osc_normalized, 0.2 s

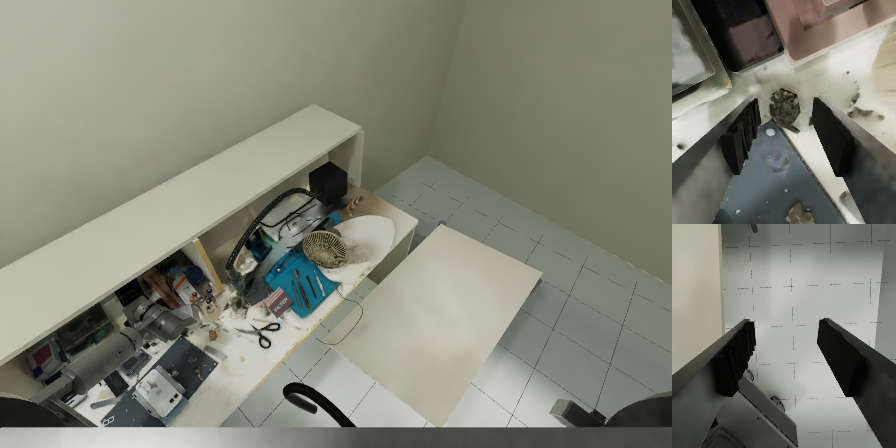R 212 -624 132, 25 -24 -94, -69 -72 0, 46. L 525 541 30, 24 11 -97, 41 -91 0, 38. Base. Camera 62 -1 1114, 66 0 -75, 0 -100 0

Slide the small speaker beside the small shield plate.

[0.000, 0.000, 0.000, 0.000, 0.000, 0.000, 0.07, -0.003, 0.002, -0.065, 0.000, 0.000, -0.007, 0.24, 0.000, 0.000, 0.000]
